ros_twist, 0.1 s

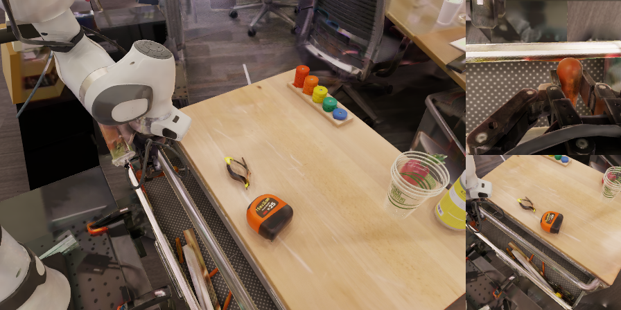R 287 209 -54, -22 5 -97, -1 100 6, 25. Camera 234 -357 595, 31 59 -74, 89 -46 0

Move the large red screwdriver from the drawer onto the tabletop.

twist: {linear: {x: -0.085, y: -0.010, z: 0.058}, angular: {x: -0.02, y: 0.24, z: 0.01}}
gripper: {position: 0.000}
